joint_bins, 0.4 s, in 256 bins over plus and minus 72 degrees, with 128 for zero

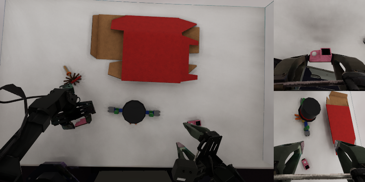R joints 32 -49 59 3 40 -52, 202 -153 251, 50 39 -77, 86 -22 45, 65. L joints -12 19 34 -10 64 -26, 225 204 58, -47 -6 -88, 29 -95 -9, 53. Camera 298 -4 854, 7 -1 -100, -1 -100 1

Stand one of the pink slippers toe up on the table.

125 128 128 132 128 39 255 134 130 123 133 136 102 46
